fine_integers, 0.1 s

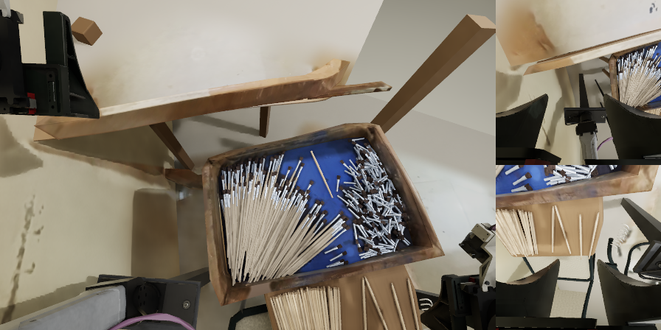R 31 -140 112, 20 20 -96, 12 -98 -17, 59. L 274 444 320, 48 -1 -88, -1 -100 0, 87. Camera 111 176 577, 34 5 -94, 6 -100 -3
3107,-13988,11248,-29331,-1539,-3194,5868,27442,44363,31963,30380,-199,7723,8700

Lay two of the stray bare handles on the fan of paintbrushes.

2457,-13065,9724,-29314,-1223,-3266,5818,27445,44363,31966,30379,-201,7726,8700
